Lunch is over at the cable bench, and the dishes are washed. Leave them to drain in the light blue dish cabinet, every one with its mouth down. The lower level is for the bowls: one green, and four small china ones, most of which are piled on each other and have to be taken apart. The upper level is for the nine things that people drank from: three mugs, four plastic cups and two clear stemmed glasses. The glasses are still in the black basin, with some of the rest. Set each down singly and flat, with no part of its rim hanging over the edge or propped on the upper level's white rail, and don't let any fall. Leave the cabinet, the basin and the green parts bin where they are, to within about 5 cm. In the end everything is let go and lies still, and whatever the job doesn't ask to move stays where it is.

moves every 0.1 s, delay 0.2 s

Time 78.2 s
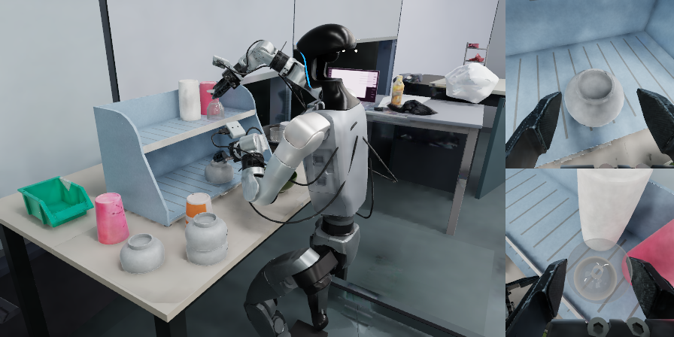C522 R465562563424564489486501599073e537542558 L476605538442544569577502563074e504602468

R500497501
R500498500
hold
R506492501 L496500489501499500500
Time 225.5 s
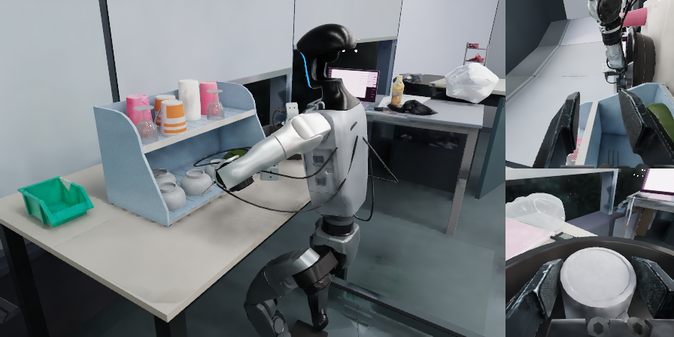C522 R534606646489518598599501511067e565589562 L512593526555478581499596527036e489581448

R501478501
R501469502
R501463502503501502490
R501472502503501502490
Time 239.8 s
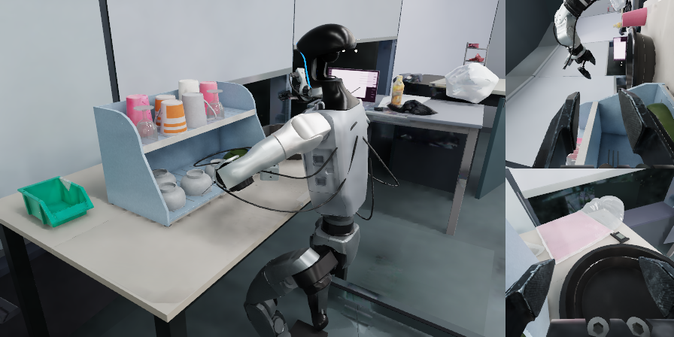C522 R532572613445531577583513554083e589580562 L512593526555478581500596527036e489581448

R529514511495507495500
R532514512495507495500
R539517514494509494500
R529513510495507495500
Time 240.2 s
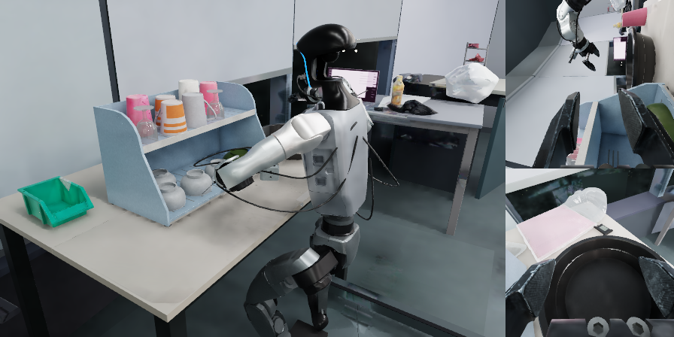C522 R543576618453537580588513545083e591581560 L512593526555478581500596527036e489581448

R529512510495507495500
R533513511495507495500
R540516513494509494500
R530512509495507495500
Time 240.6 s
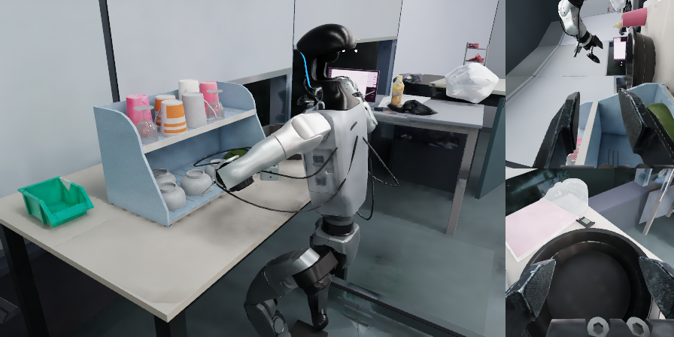C522 R553580623462543582593513536083e594580559 L512593526555478581500596527036e489581448

R530511508495507495500
R534513508495508495500
R541515510494509494500
R530511508495507495500
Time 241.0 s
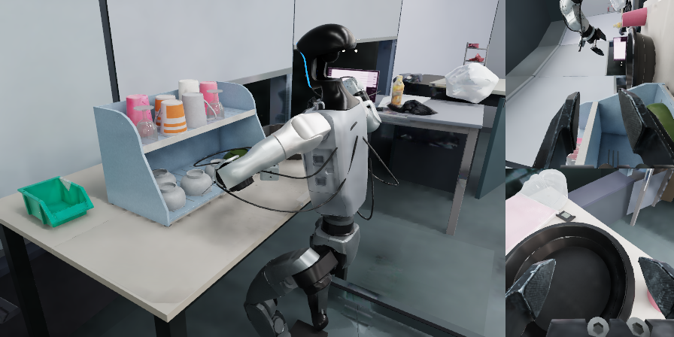C522 R564584627472549583596511526083e597578558 L512593526555478581500596527036e489581448

R530509508496507496500
R534511508495508495500
R542513509494510494500
R531509507496507495500
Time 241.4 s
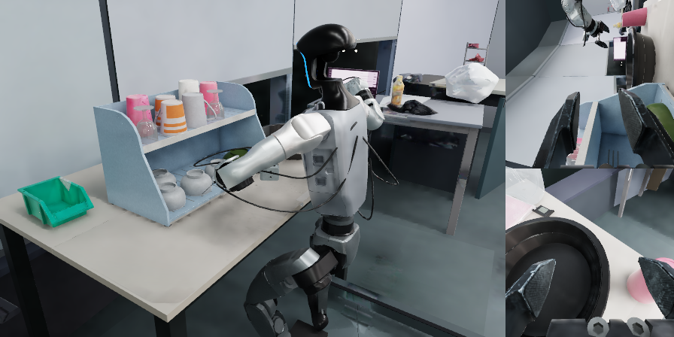C522 R575588630482555582598509516083e599576557 L512593526555478581500596527036e489581448

R531510506496507496500
R531510506495507495500
R533511506495508494500
R529511505495507495500
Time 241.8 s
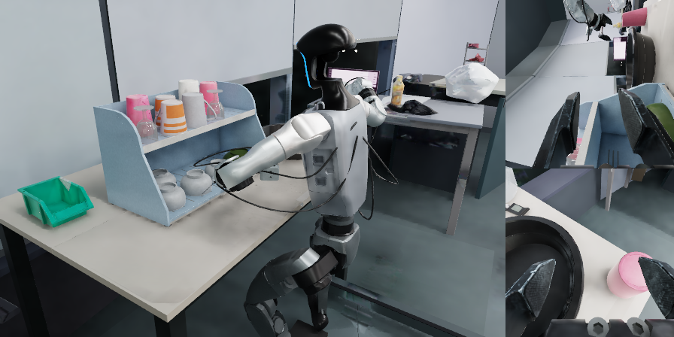C522 R588592634492559580600507504083e600572558 L512593526555478581500596527036e489581448

R521508502496504495500
R517507502497503495500
R514508501497502495500
R513508501497502496500
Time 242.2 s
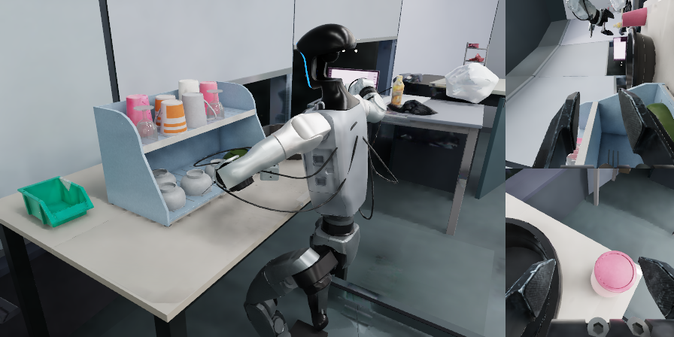C522 R595595636499562578600505497083e599570559 L512593526555478581500596527036e489581448

R511506501498502496500
R511506501498501496500
R510505501498501496500
R511506501498501496500
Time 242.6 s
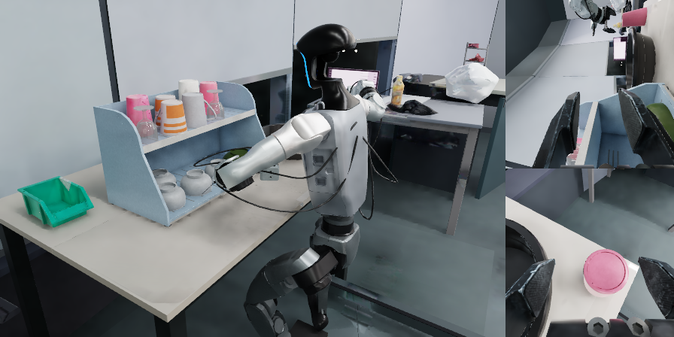C522 R598597636501564577600505494083e599569559 L512593526555478581500596527036e489581448

R509504501498501496500
R507502500499501495500
R505501499499500496500
R504500498499499496500
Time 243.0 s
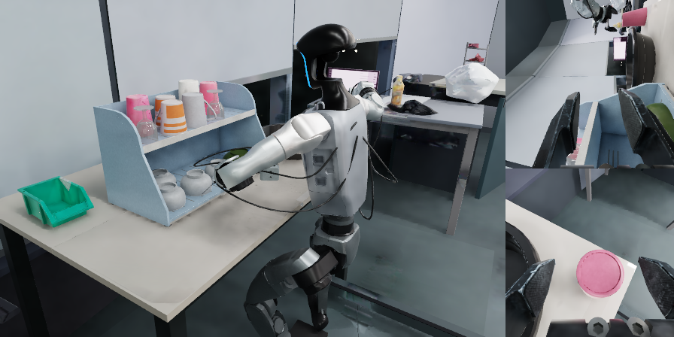C522 R600599637503564576600504493083e598568560 L512593526555478581500596527036e489581448

R504501498499499496500
R504501498499500496500
hold
hold
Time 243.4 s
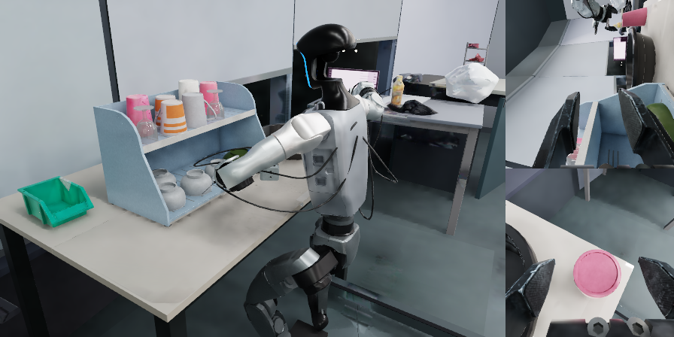C522 R600599637504564576600502493083e598568560 L512593526555478581500596527036e489581448

hold
hold
hold
hold
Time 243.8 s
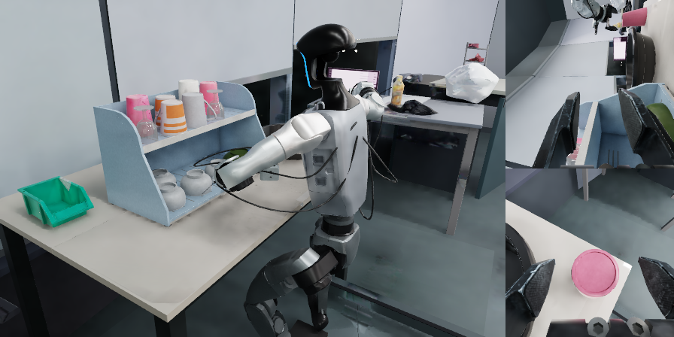C522 R601599637505565576600501493083e598568560 L512593526555478581500596527036e489581448

R500508499
R500517498
R500523500
R500524502
R501522503
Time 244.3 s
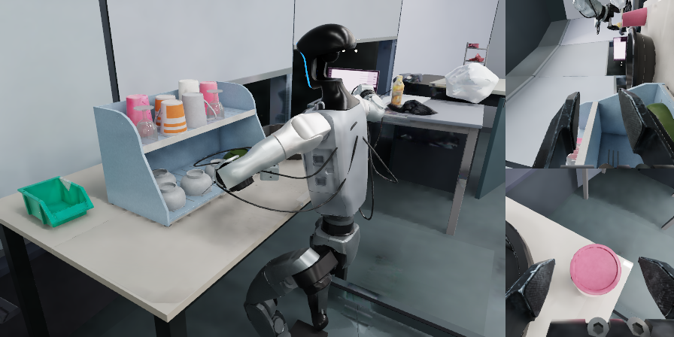C522 R601604636505565576600501493083e598571559 L512593526555478581500596527036e489581448

R503523502
R503519502
R503516502
R502512501
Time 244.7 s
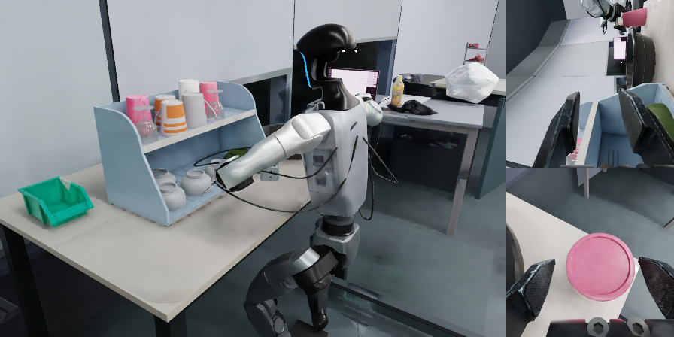C522 R600611637505565576600501493083e597574559 L512593526555478581500596527036e489581448

R502510500
R501507500499500500464
R501504500499500500464
R502503499499500500478
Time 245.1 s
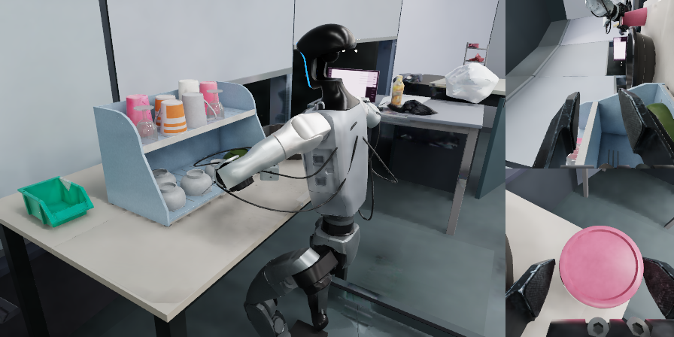C522 R600614638505565576600501493070e596575560 L512593526555478581500596527036e489581448

R501502499500500500485
R501502500500500500485
R501501500500500500485
R501497499
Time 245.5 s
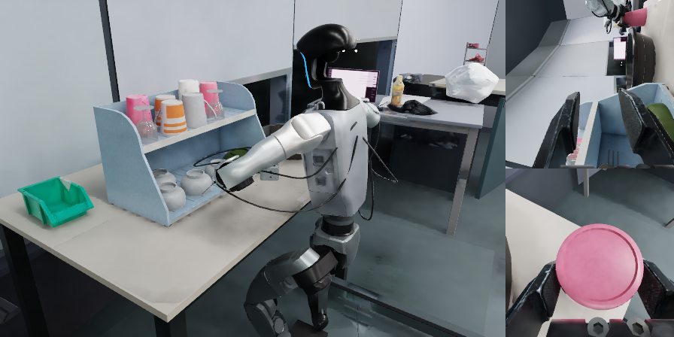C522 R600614638505565576600501493064e596575560 L512593526555478581500596527036e489581448

R501493499
R500485500
R499477501
R496470503
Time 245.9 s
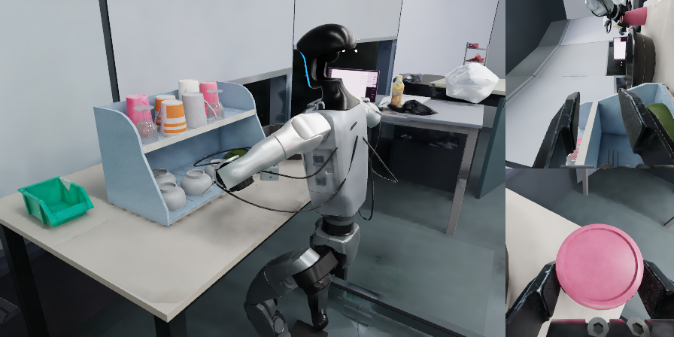C522 R602613637506566575600499493064e596574560 L512593526555478581500596527036e489581448

R495469502
R496479502
R496490501
R497496501
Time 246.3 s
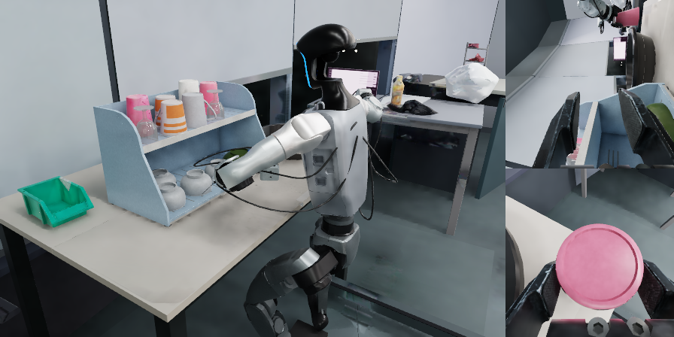C522 R602605637506565575600499493064e597571560 L512593526555478581500596527036e489581448

R497496502
R498497501
R498497501
R498497501
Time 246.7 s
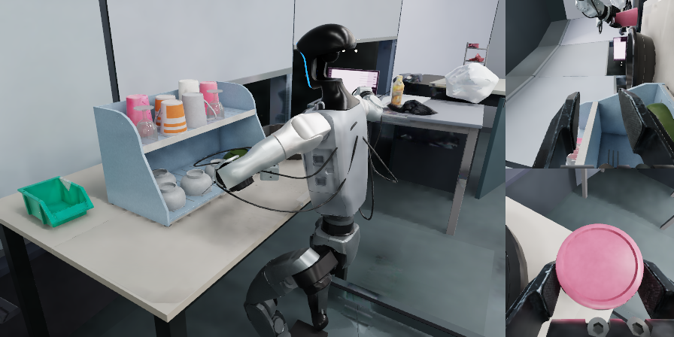C522 R602604637506566575600499493064e598570560 L512593526555478581500596527036e489581448

R498498501
hold
hold
hold
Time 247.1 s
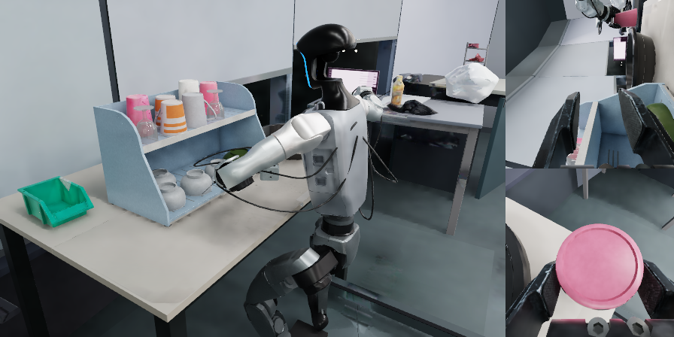C522 R601603638505565576600500493064e598570560 L512593526555478581500596527036e489581448

R491490501501499500490
R482481501503498500490
R471471500505497500490
R465465500506497500490
R460463498506497500490
R458460498506496500490
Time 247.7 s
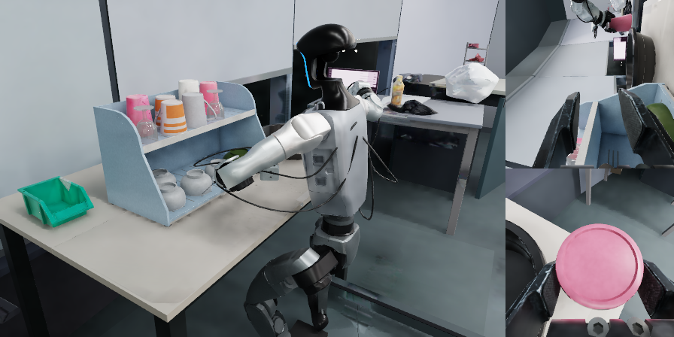C522 R594596638504561579600500495064e597569560 L512593526555478581500596527036e489581448

R453457497506495500490
R452458496505494500490
R449464493503492499490
R448467492503491499490
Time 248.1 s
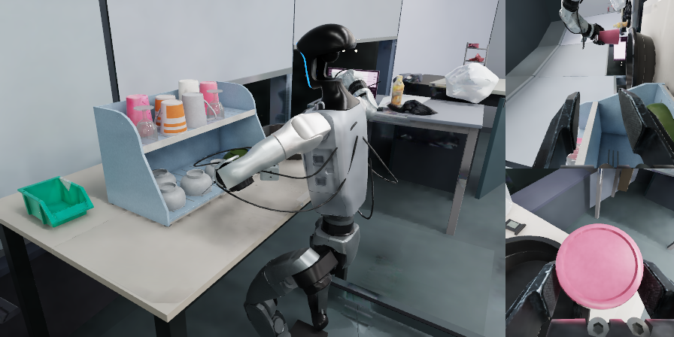C522 R576578638498553585600502501064e592567564 L512593526555478581500596527036e489581448

R447471491502491499490
R447473490501490499490
R453480491500491499490
R461487493499493499490
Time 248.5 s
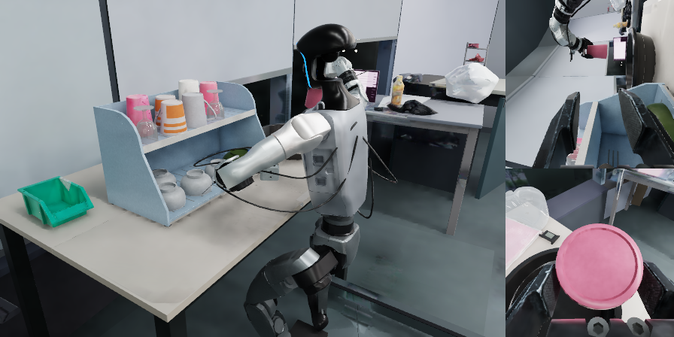C522 R556563635487547587599502513064e585561567 L512593526555478581500596527036e489581448

R473495495498496498490
R474494495498496498490
R471491495498495499490e475494506
R471492495499494499490e475495506
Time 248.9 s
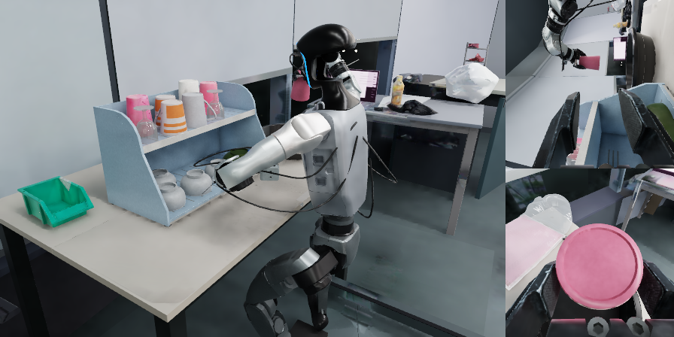C522 R545557632481546587598502521064e580556569 L512593526555478581500596527036e489581448

R472496494498494497490
R472492493499495497490
R465487490499493498490
R478495494499496497490
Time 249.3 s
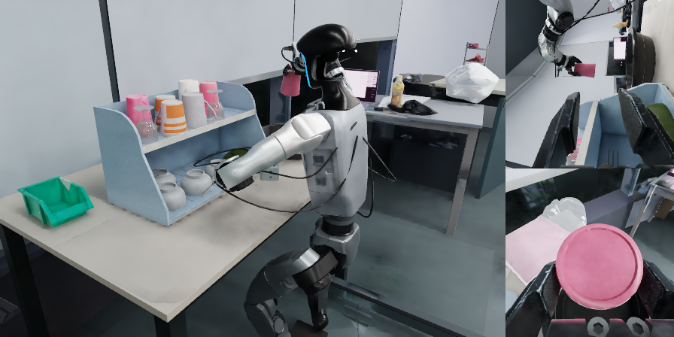C522 R534551629473546585596504529064e572553570 L512593526555478581500596527036e489581448

R478496493499495497490
R472492489500493498490
R463485485500491499490
R474491489500494498490
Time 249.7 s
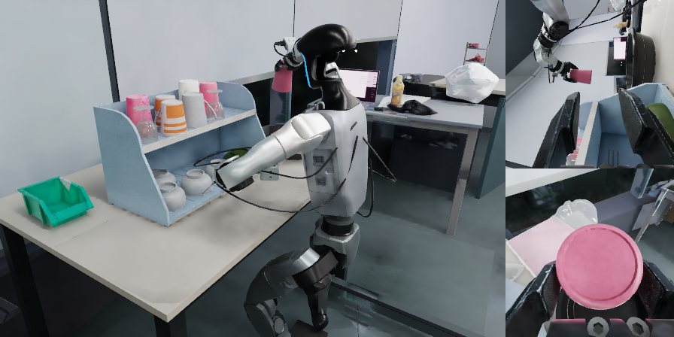C522 R524546625466545582593503537064e565548570 L512593526555478581500596527036e489581448

R475492488499493498490
R471490484500491498490
R463485478500489499490
R474491485500493498490
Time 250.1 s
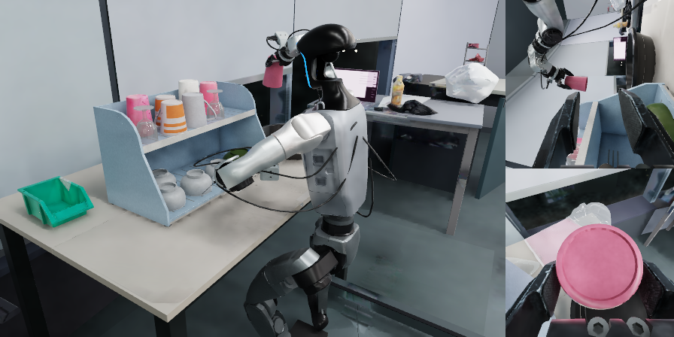C522 R515541621458545579589504545064e559544568 L512593526555478581500596527036e489581448

R476491482500493498490e491484492
R473488478500491498490e491483490
R465485470499487499490
R474491479499491499490
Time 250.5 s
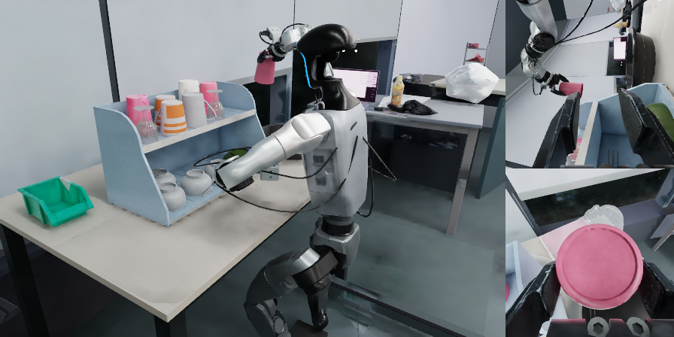C522 R509538616453546576586503551063e556540566 L512593526555478581500596527036e489581448

R478493478500491498490
R476490474500490498490
R470486466500487498490
R479491476500491498490
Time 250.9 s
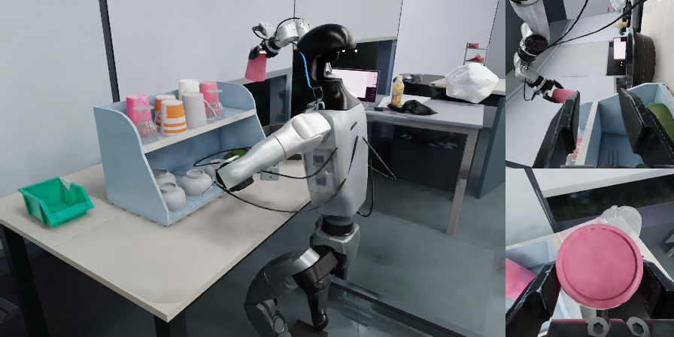C522 R500534608444547568579505561063e553535563 L512593526555478581500596527036e489581448

R480497477500490497490
R476498472500487497490
R472497468500485497490
R474507470500484495490
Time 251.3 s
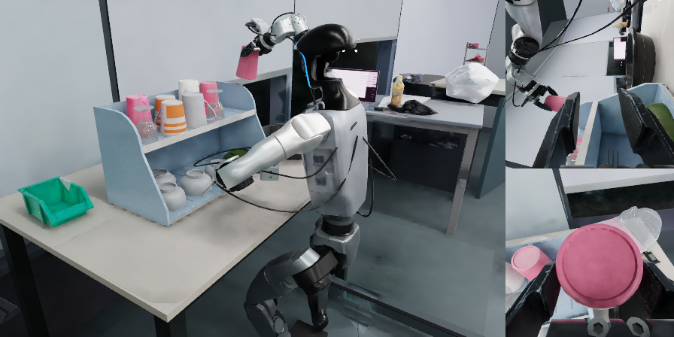C522 R491532598434549557568505573063e549531559 L512593526555478581500596527036e489581448

R475517473500483493490
R481514480500487494490
R486520485501487494490
R488528489501487493490
